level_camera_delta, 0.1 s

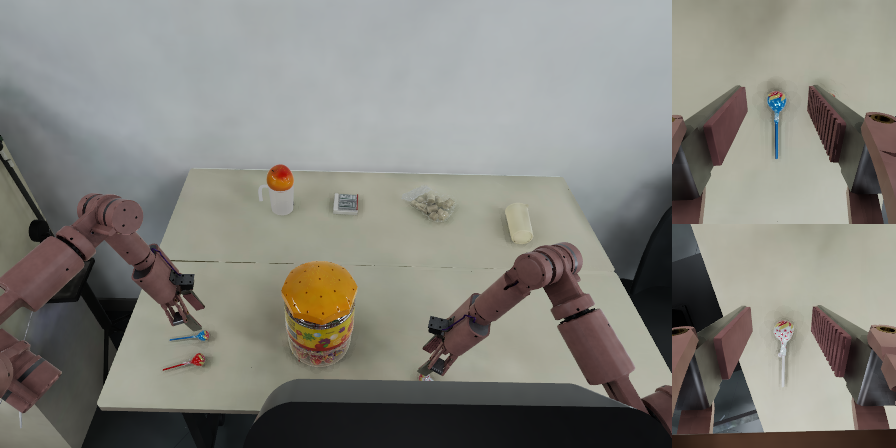R 203 842 506, -33 94 10, 32 1 95, 45. L -279 843 604, 34 94 3, 9 0 -100, 46. Camera 935, 2 68 73, 100 -2 0

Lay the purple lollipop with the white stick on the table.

R502499500501500501501 L500500500500500500502
